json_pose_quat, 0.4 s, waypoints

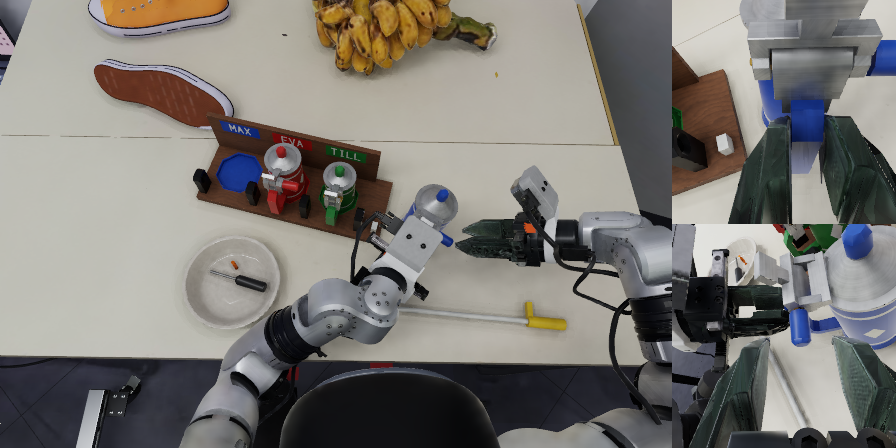R 282 -160 135, 25 83 -49, 67 -52 -53, 37. L 299 -95 87, 70 -47 -53, -60 -79 -9, 14. Camera 79 30 678, 39 -2 -92, -5 -100 0
{"right": {"position": [0.282, -0.160, 0.135], "rotation": [0.413, -0.823, -0.265, -0.287], "gripper": 0.037}, "left": {"position": [0.299, -0.095, 0.087], "rotation": [0.116, 0.823, -0.299, 0.469], "gripper": 0.014}}

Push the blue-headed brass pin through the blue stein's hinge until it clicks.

{"right": {"position": [0.273, -0.169, 0.129], "rotation": [0.411, -0.823, -0.267, -0.288], "gripper": 0.038}, "left": {"rotation": [0.117, 0.823, -0.300, 0.469], "gripper": 0.000}}
